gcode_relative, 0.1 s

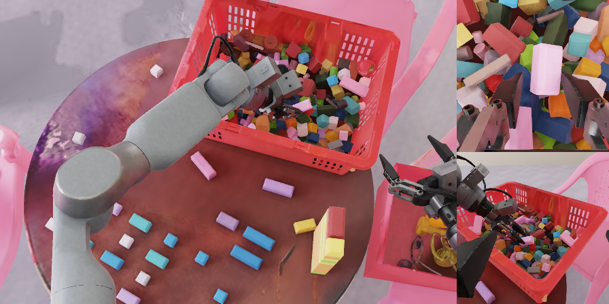R 419 -321 326, 93 28 -25, 29 -96 -1, 98. L 638 -182 86, 18 -62 -77, -96 -28 0, 39. Camera 74 34 1223, 38 -4 -93, -9 -100 0

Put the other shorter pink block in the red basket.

T2 G91 G1 X-2.9 Y0.4 Z10.4 A0.0 B0.0 C0.0 S39.6
